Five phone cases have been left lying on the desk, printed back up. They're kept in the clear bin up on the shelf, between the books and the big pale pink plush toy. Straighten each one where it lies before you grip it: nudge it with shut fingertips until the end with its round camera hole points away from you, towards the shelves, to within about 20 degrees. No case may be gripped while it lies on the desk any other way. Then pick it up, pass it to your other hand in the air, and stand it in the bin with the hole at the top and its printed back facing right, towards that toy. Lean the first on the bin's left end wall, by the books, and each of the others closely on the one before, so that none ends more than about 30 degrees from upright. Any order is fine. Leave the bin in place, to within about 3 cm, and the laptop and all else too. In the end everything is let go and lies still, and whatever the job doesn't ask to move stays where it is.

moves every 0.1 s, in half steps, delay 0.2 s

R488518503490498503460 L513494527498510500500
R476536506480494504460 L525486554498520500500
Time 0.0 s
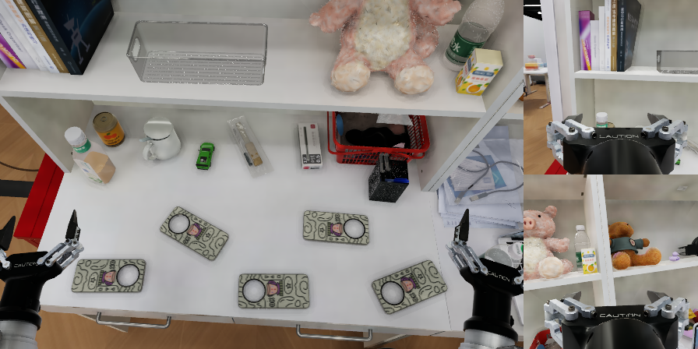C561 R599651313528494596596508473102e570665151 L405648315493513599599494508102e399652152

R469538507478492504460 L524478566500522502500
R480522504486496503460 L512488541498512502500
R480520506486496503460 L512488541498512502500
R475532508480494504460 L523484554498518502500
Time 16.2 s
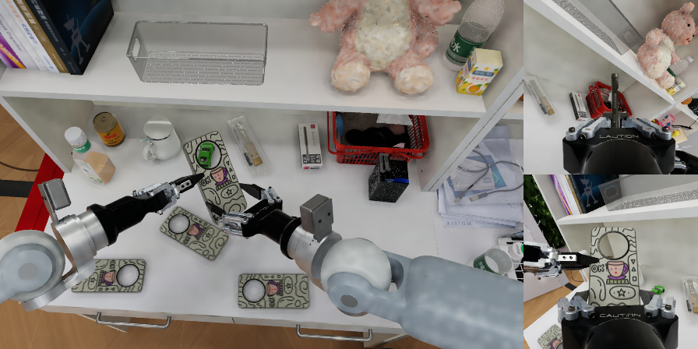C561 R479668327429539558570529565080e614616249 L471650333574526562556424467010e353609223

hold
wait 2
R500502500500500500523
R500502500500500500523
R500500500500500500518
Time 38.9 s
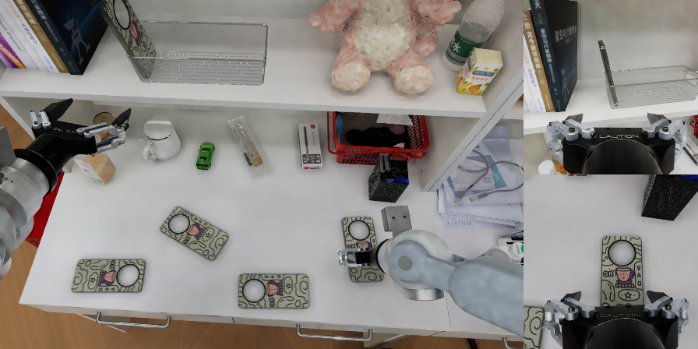C561 R560722309493595530600504509101e620596244 L433621351521536591598495479101e353605222

R508520501
R504522504
R504522504
R504514502
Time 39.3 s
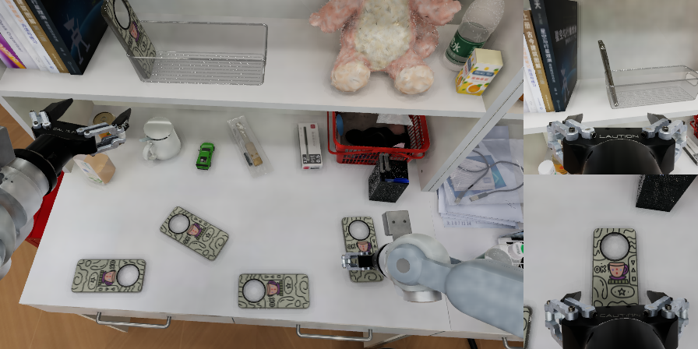C561 R562727309495596529600503507101e619598245 L433621351521536591598495479101e353605222

R502512502
R500514502
R500516504
R500518504
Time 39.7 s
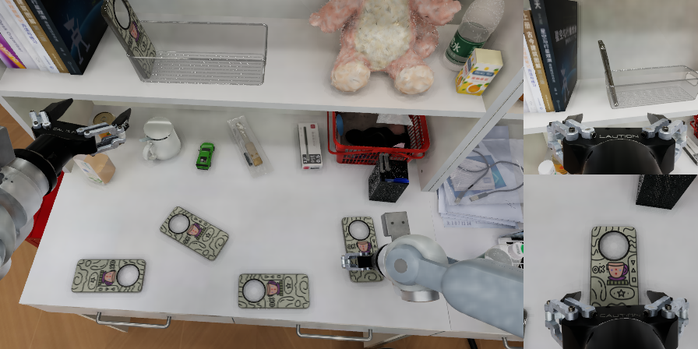C561 R563729309495596529600503507101e618599247 L433621351521536591598495479101e353605222

R502514502
R502508500
R502504500
hold
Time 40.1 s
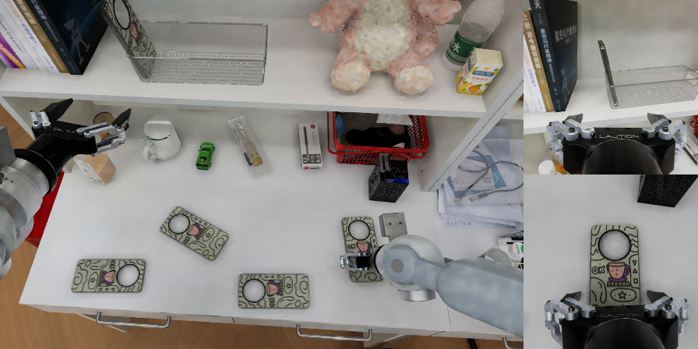C561 R563732310495596529600503507101e617600248 L433621351521536591598495479101e353605222

hold
R500506500
R500508500
R500504500498500500467
R502502500498500500467
R500500500500500500476
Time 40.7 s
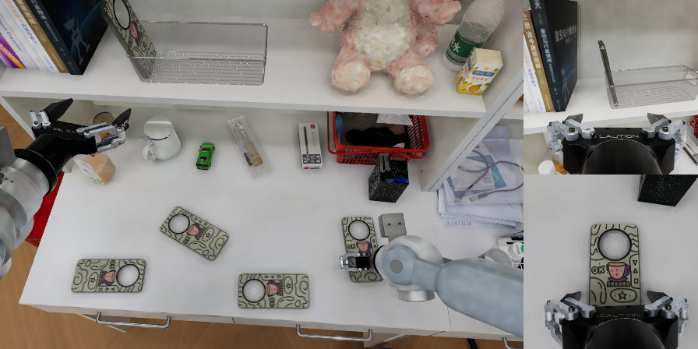C561 R563733310496596528600503507097e617600248 L433621351521536591598495479101e353605222

R500502498500500500490
R500502498500500500490
R500502498498500500489
hold
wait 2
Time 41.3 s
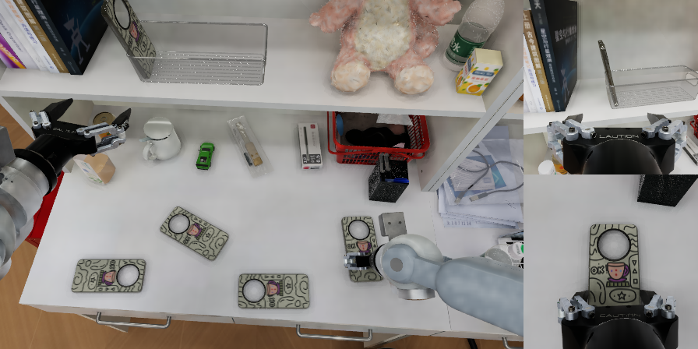C561 R563733310495596528600503507080e617600248 L433621351521536591598495479101e353605222

hold
R500472498
R500442498
R483428508506498503490
R463430513511494507490
R465446507509494505490
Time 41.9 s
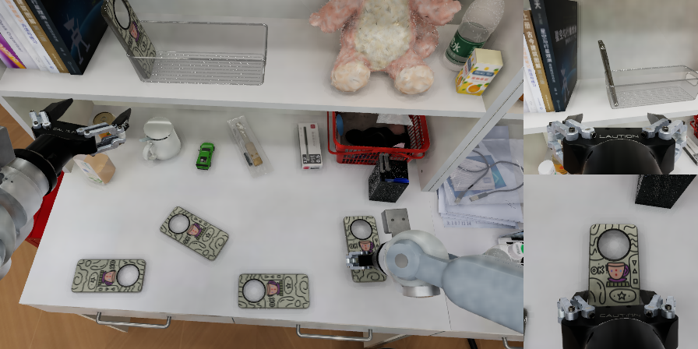C561 R563727309495596527600503507080e618598246 L433621351521536591598495479101e353605222

R459454512509492507490
R445456513511490511490
R437452514513488513490
R461468508509492507490
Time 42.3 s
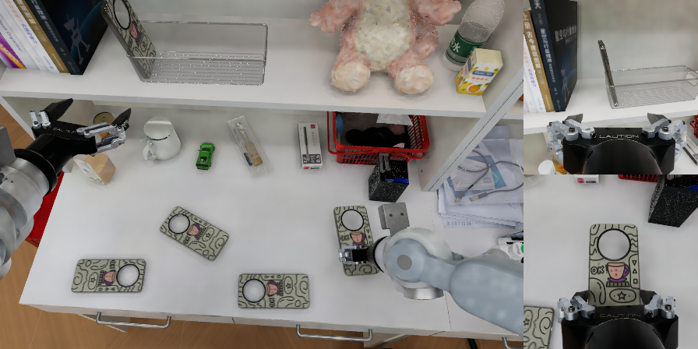C561 R554717311489594533599507513080e620595244 L433621351521536591598495479101e353605221

R461466510509494507490 L511510491497504492460
R449458513511492511490 L522518482493508485460
R437450514513488513490 L526526478490508483460
R463468509509494507490 L515518487495504488470
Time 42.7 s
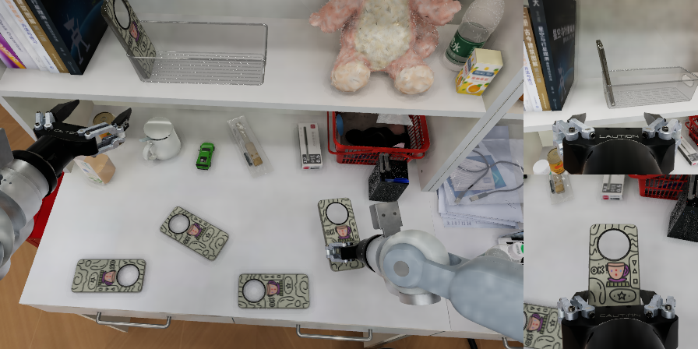C561 R545711313481591538597512520080e620594243 L435621350525537590597491477082e353604220

R461468510509494507490e504510496 L517520484493504489482
R447460513511490511490e502512496 L524522480491508485491
R437452512513488513490 L526526478492508483500
R463468507509494507490 L513518487495504490500
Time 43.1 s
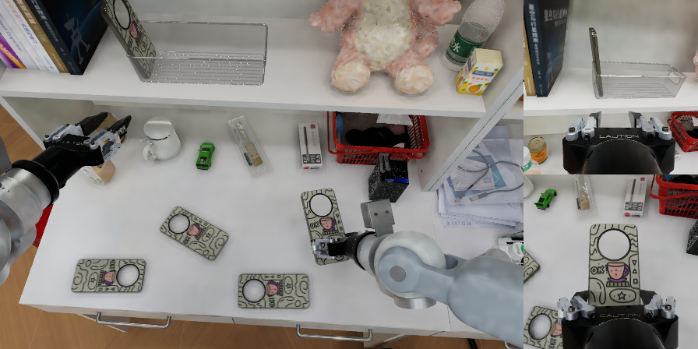C561 R535704315473586542595517527080e620594243 L439625347533538586594479473044e352600217

R461470508507494507490 L517520484493506489500
R447460513511490511490 L524522480492508483500
R435450514513488513490 L522528478490506483500
R461468508509492507490 L513520487493504491500
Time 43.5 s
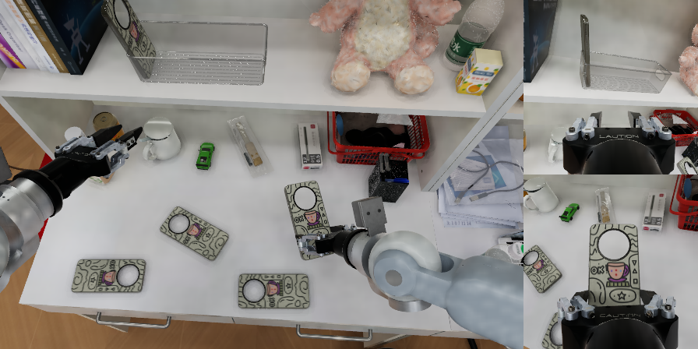C561 R526698317465582546592521533080e620595243 L444628343542538583590468470043e352597214

R459466508509492507490e498512504 L515518487493506489500
R447458511511490509490e497514506 L522522482493508485500
R435452510513488513490 L520528480490506483500
R458468506509494509490 L511520487493504489500
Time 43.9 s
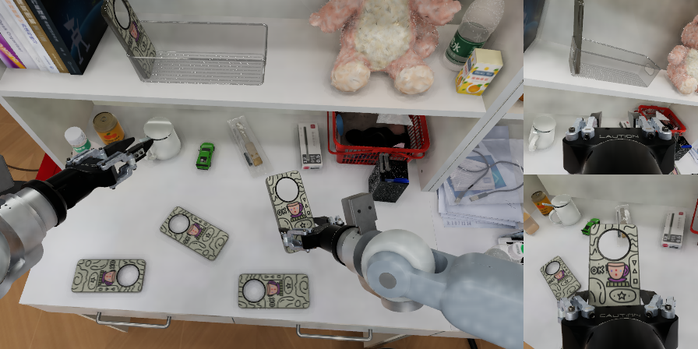C561 R516692320457576548588524541080e619596244 L448632340550537579584457467043e352595213

R460470506507494507490 L511518489495504488500
R447460509511490509490 L519520484493506485500
R435452512513488511490 L522530478490508483500
R461470508507492507490 L511518489495504488500
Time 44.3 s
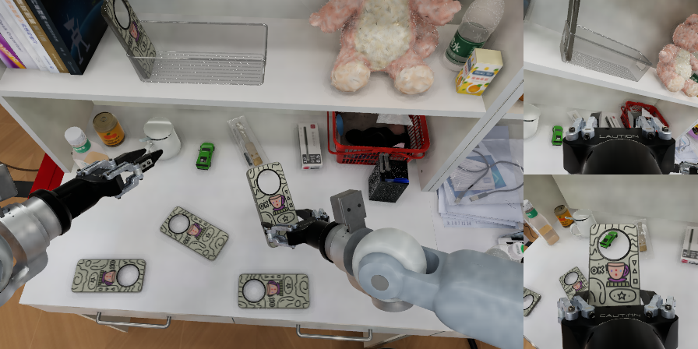C561 R506685321449570550584527547080e618597246 L453636336557535574578447466043e352594212

R461468508509492507490e495514509 L511520489493502489500
R451460515511492511490e491518513 L521520484493506485500
R437454512511490513490 L524528480490508483500
R463470509509494507490 L513520489493504489500
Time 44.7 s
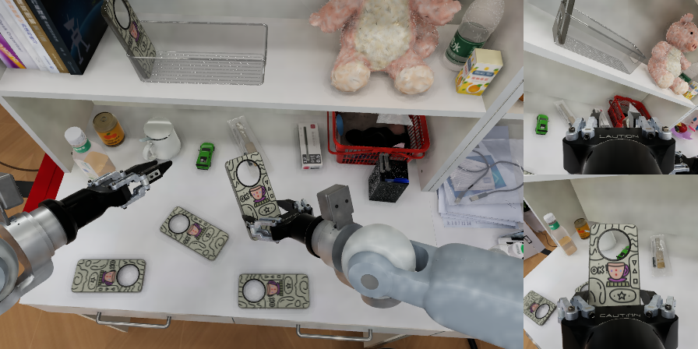C561 R496679323442563551579529555080e616598250 L457639333564532570570438465043e352593212

R463468509509492507490 L513518489493504489500
R451460511511490511490 L520520482492506483500
R445456513513490511490 L520526482490506483500
R463470509509494507490 L513520489493504489500
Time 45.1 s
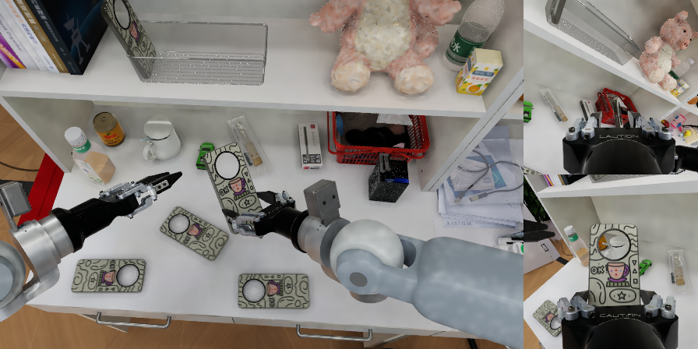C561 R486672325434556551573530561080e614599253 L461643329570528565561429465043e352595213

R485484507e496512504 L517516506
R497492506e500512500 L522514518
R500496504 L524510520
R503496506 L511502515
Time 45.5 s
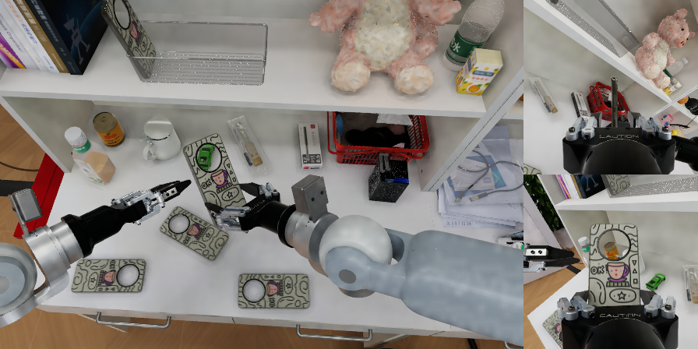C561 R479668326430550551569530566080e612601256 L465647328573526563556424467043e352598216

R503496506 L509502513
R503496506 L509502515
R502496504 L511502513
R502498502 L509502513
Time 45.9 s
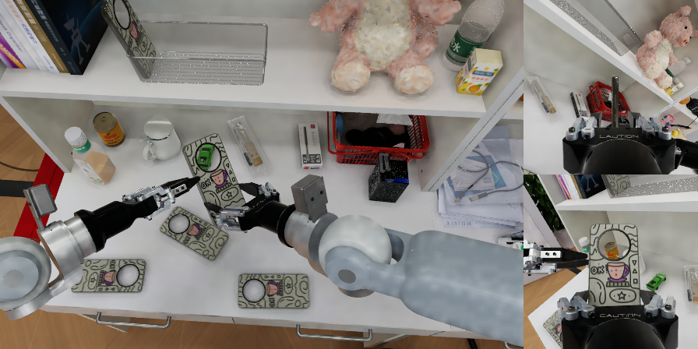C561 R479668326430550551569530566080e612601256 L468648331574526562556424467043e352604219

L509504511
L509502511
L507502509
L505500508500500500460
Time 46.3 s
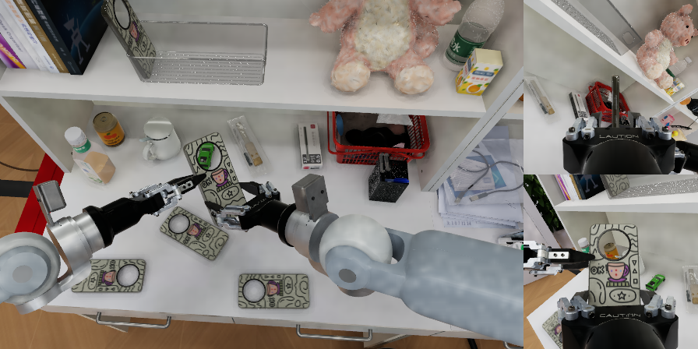C561 R479668327430550551569530566080e612601256 L470649333574526562555424467043e353608222

L500498504500500500460
L498498504502500500469
L498498504502500500489
L498500504500500500491
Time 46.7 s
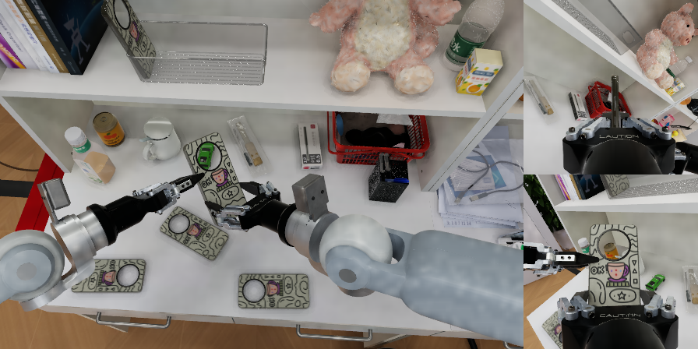C561 R479667327430550551569530566080e612601256 L471649333574526562555424466011e353610223

L498500502500500500491
L496500502500500502491
hold
hold
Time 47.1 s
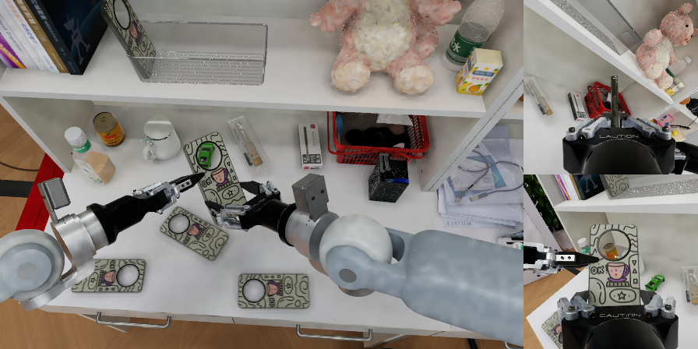C561 R479667327430550551569530566080e612601256 L471649333574526562555424466010e353610223

hold
hold
R500500500498500500523
R500500500500500500523
R500498502500500500518
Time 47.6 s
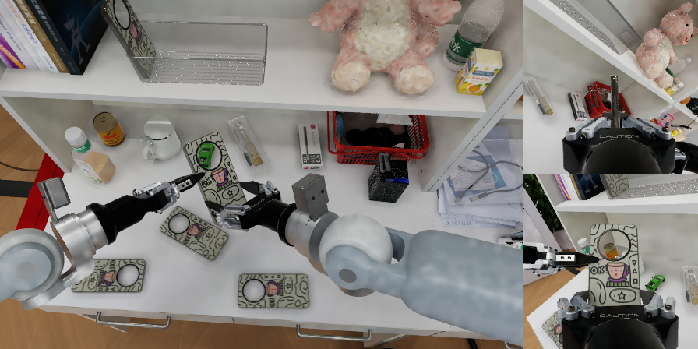C561 R479667327430550551569530565082e612601256 L471649333574526562556424466010e353610223

R500500502500500500506 L508496495
L508498495
L506498495
L504498498
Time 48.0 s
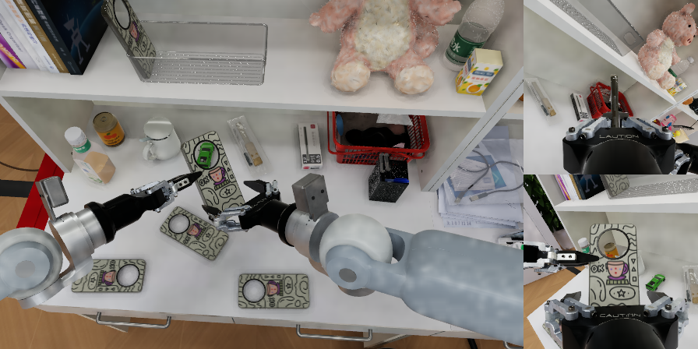C561 R479667327430550551569530565101e612601255 L470649334573527563556425466010e353610223

R520488482498500498460
R543478464498502498460
R548470455498502500460
R532510453487508495460 L491478507507492505491
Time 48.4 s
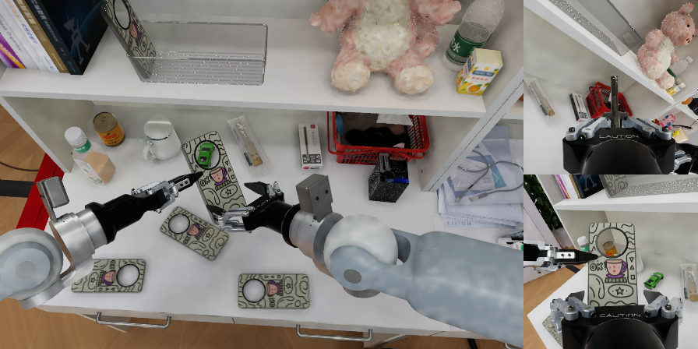C561 R483666325431551551570530565082e613600253 L471649334574526562556424466010e353610223

R516544456481514490460 L479454516513484511491
R504550457481510490460 L481448514513486513491
R502554458481510492468e489524515 L481448512513486513491
R504562461479512490482e486530521 L477444514515484513491
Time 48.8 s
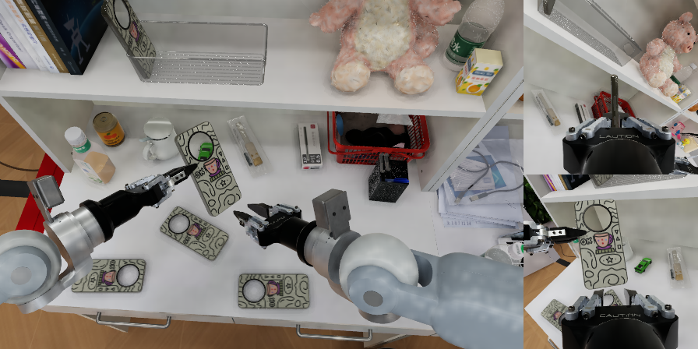C561 R490668318436557552575532558033e618599247 L468645336569526568561428467010e353608222

R498556462479510492500 L481448512515486513491
R499556464481512490500 L481448514515486513491
R501562464479514490500 L477444516515484513491
R498558462481510492500 L481448514513486511491
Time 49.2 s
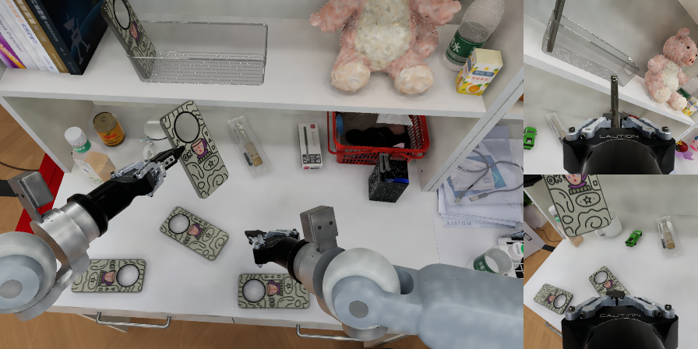C561 R492680309447570547583534544000e615603252 L463633339557525578572439467010e353606221

R505558465481512490500 L483448514513486513491
R507564465479514488500e472538527 L479444516515482515491
R503558468481512490500e474540522 L483446512515486511491
R501556468481514492500 L483448512513488511491
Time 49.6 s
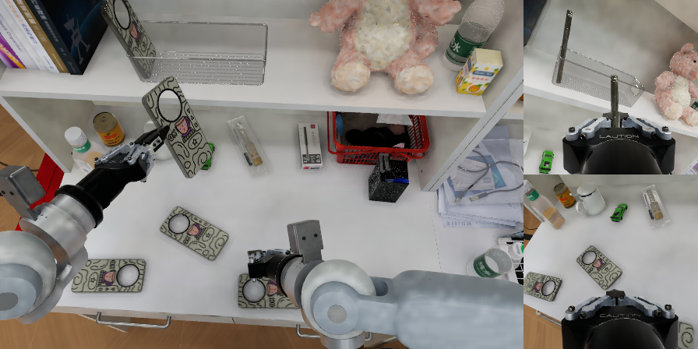C561 R493692301457580541589532531000e610607258 L458623342544522587582450472010e353608223

R503562468479514490500 L475446516513484515491e511534531
R503558470481512490500 L483448514515486513491e513538533
R505560469481514490500 L483450514515486511491
R507564463477514490500 L477448516513482513491
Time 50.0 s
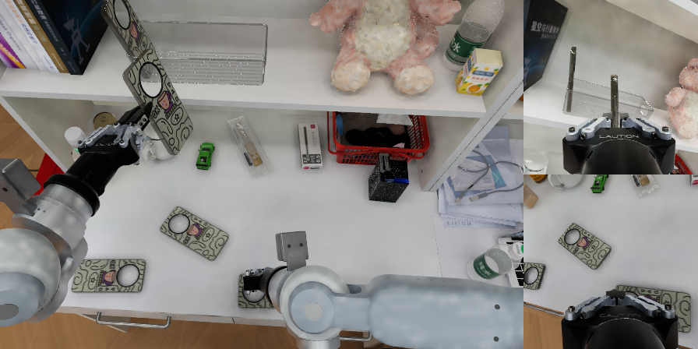C561 R494703294466588533594529517000e604613263 L454612345532517593589461476010e355613229

R507560467479512490500e475542510 L481448514513484511491
R507558471481514490500e473544511 L484450518513486511491
R503562466479516490500 L478450524513484515491
R503558470481512490500 L476454524513486513491
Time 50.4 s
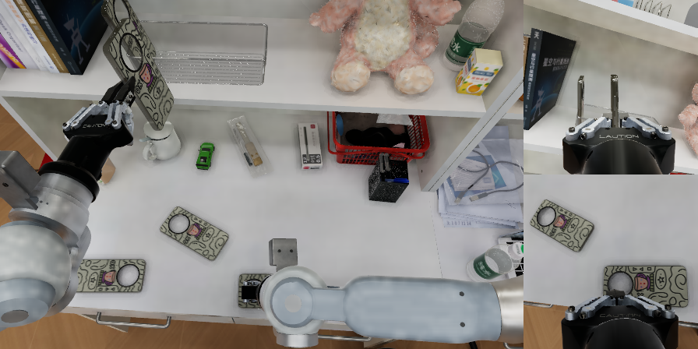C561 R495714287476594523597524504000e598620266 L449601348520509598594471484010e358619237

R502532482489506495500 L480466540509488509491
R501510494 L477474558507488507491
R502502498 L476474565507488507491
R502502498 L480490570505492506491
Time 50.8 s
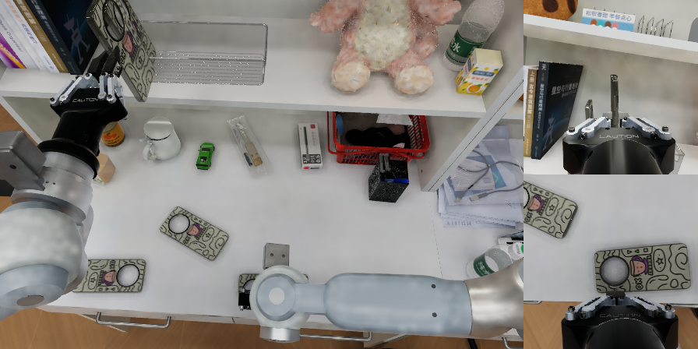C561 R495722282481597515598519495000e594625268 L446591354510502599598480490010e363623245

R502502498 L487502574e525526530
L485510578e527526530
Re497490506 L486506547
Re497488506 L486504547
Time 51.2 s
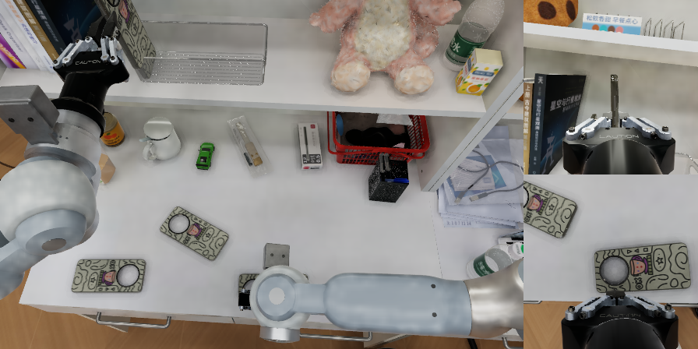C561 R495722282481597515598519495000e594625268 L443589368507499600598484493010e368626253

L494502563
L490508561
L490524549
L496532543
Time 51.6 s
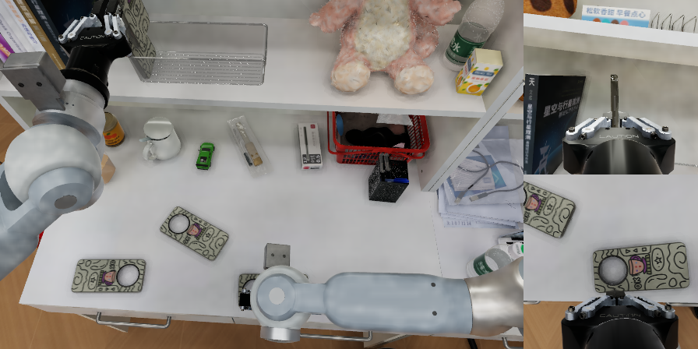C561 R496722282482597515598519495000e594624269 L442589378506498600598483493010e371628257

L497558528
L495572511
L496584502e500534476
L494582503e502536476
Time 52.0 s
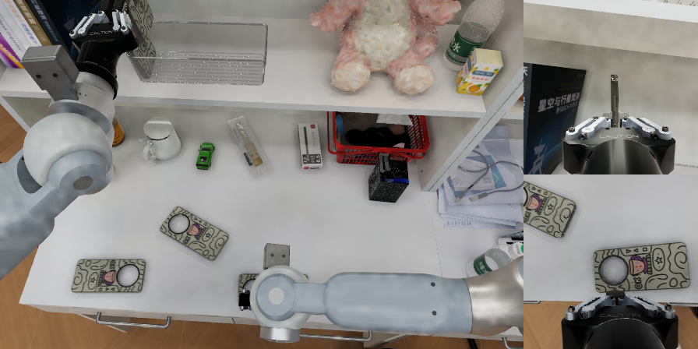C561 R496722282482597515598519495000e594623269 L442595385506498600598483494010e373631258

L496556502
L494542503
L498544502
L494542503
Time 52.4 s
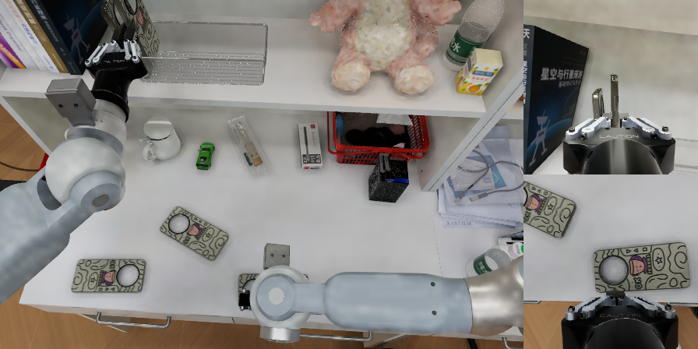C561 R496722282482597515598519495000e594623269 L442608385506499600598483494010e373636254

L490522501
L490506501500498500514
L496506500500498500508
L498504478500500500506
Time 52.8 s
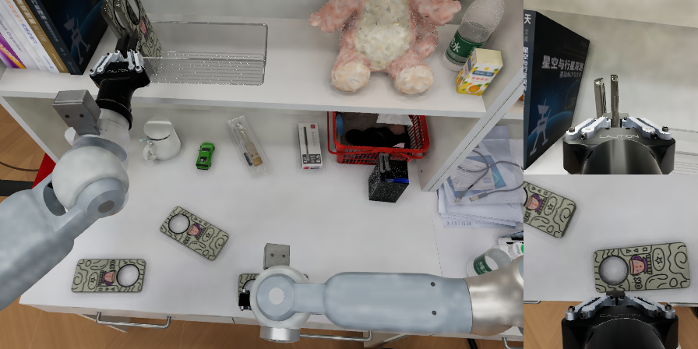C561 R496722282482597515598519495000e594623269 L441613385506499600598483494011e372637252

L498506456
L494506438492504505500
L494508430487508507500
L487506429481510510540e456462442
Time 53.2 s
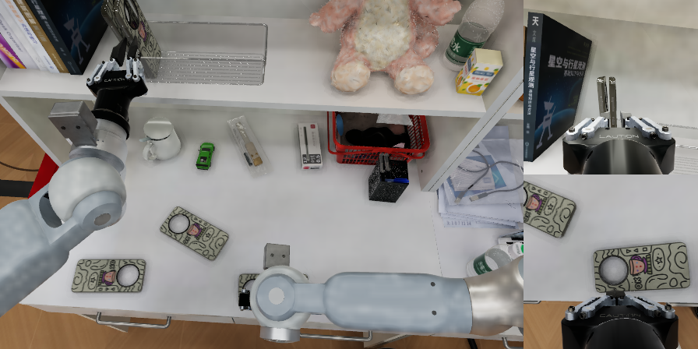C561 R496722282482597515598519495000e594623269 L441614380506500600598483494018e370635249

L487514429475514512540e456452440
L490502457489508507540
L489502463491506507540
L492518457483508508540
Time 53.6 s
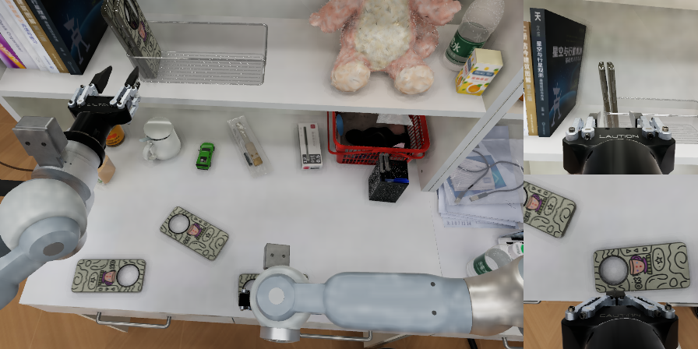C561 R496722282482597515598519495000e594623269 L439616367514515598599488488053e361627238

L486504459485508509530
L494502476493506507515
L492498483494502505505
L494506478490504505500
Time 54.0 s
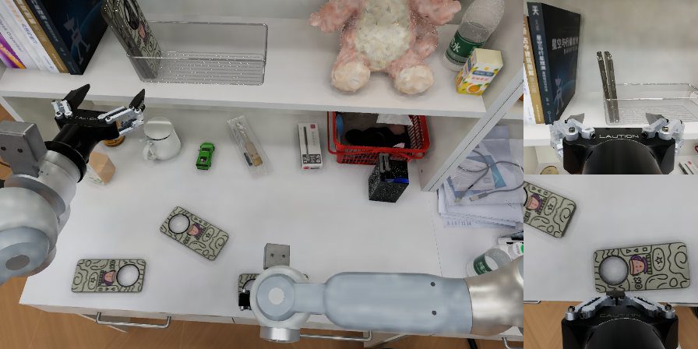C561 R496722282482597515598519495000e594623269 L438619359518525595598491483098e357619232

L492502479492504505500
L492502483494502505500
L495504484494502505500
L495502486494504503500
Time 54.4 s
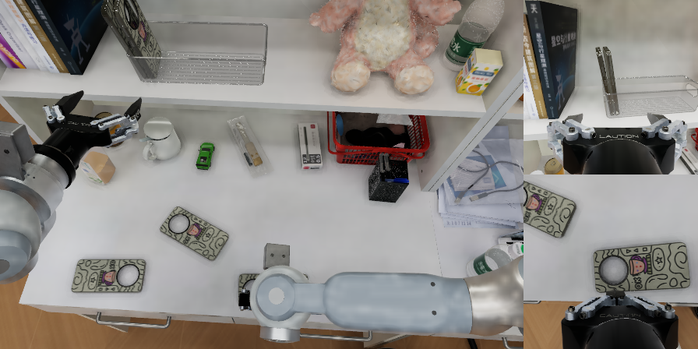C561 R496722282482597515598519495000e594623269 L437620355520531593598493481101e355614228

L493502487496504502500
L491502487496502504500
L495504490
hold
